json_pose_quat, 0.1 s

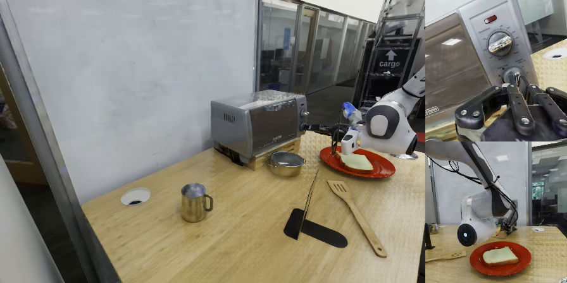R 691 -309 115, 99 -4 -12, -9 -91 -40, 14. Camera 299 564 444, 70 -58 -41, -64 -77 -1
{"arm": {"position": [0.691, -0.309, 0.115], "rotation": [0.124, -0.729, 0.171, -0.652], "gripper": 0.014}}

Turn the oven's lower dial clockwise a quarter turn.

{"arm": {"position": [0.695, -0.307, 0.114], "rotation": [0.136, -0.726, 0.182, -0.649], "gripper": 0.000}}
